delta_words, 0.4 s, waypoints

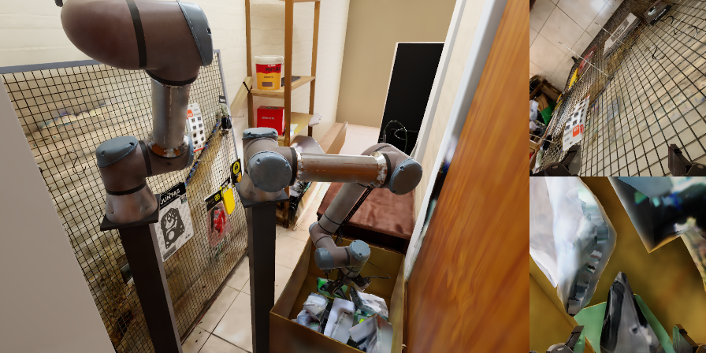R 324 1011 864, -9 96 26, -83 7 -55, 88. L -460 95 1130, -14 87 48, -96 0 -28, 87. Camera 720, 0 46 89, 100 0 0

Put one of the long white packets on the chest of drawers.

R left 4 up 107 near 27 tipnear 3 cw 7 L open 1
